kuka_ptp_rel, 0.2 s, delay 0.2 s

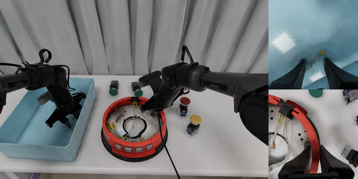R joints 24 124 -89 -1 41 -5, 451 -100 62, 32 12 -94, 47 -88 5, 17. L joints -10 129 -93 -3 57 -66, 433 214 17, 4 -3 -100, 83 -55 5, 37. Camera -2 -16 552, 75 0 -66, -1 -100 -1

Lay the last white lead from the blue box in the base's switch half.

R: PTP_REL {A1 0.01, A2 -0.04, A3 0.07, A4 -0.01, A5 -0.03, A6 0.01}
R: GRIP(12.7)
L: PTP_REL {A1 0.08, A2 0.09, A3 -0.13, A4 -0.16, A5 0.20, A6 0.22}
L: GRIP(0.0)
